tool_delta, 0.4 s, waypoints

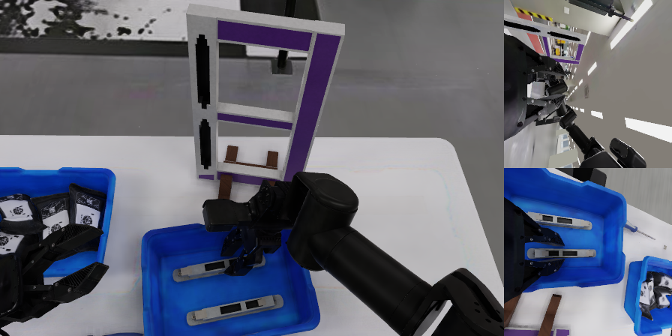R 12 881 361, -38 92 -8, -22 0 98, 32. L -174 588 254, 85 -44 27, 31 0 -95, 49. Camera 918, 5 83 56, 100 -6 0

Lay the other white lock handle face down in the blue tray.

R511498419500500500501 L500500500500500500501
